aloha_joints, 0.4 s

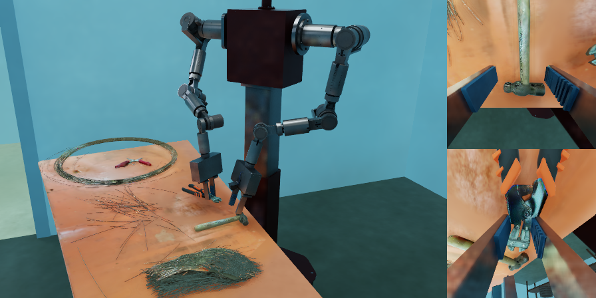R joints 124 -100 11 50 36 -63 -24, 259 -78 59, 1 14 -99, -100 5 0, 26. L joints -89 -100 148 -72 15 63 -27, 309 81 78, 26 -19 -95, -57 -82 1, 63. Torso joints 376. Base. Head -33 57. Camera 1517 880 839, -77 -54 -34, -58 82 0
[-1.550, -1.744, 2.578, -1.259, 0.255, 1.101, -0.478, 0.86, 2.156, -1.741, 0.199, 0.873, 0.637, -1.094, -0.416, 0.36, 0.376, 0.000, 0.000, 0.000, -0.569, 0.998]

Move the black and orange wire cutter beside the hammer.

[-1.541, -1.723, 2.582, -1.319, 0.247, 1.139, -0.469, 0.88, 2.176, -1.727, 0.156, 0.884, 0.670, -1.082, -0.390, 0.00, 0.376, 0.000, 0.000, 0.000, -0.569, 0.998]
